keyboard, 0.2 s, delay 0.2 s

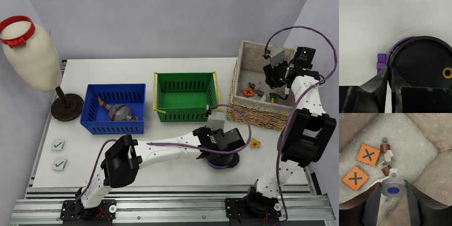R 426 763 651, -18 65 74, 85 -27 45, 35. L 151 835 383, 12 72 68, 99 -4 -13, 5. Camera 941, 0 85 53, 100 0 0

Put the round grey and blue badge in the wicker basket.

R> d1 f25 w7 e1 l1 x35 L> f4 w1 x5
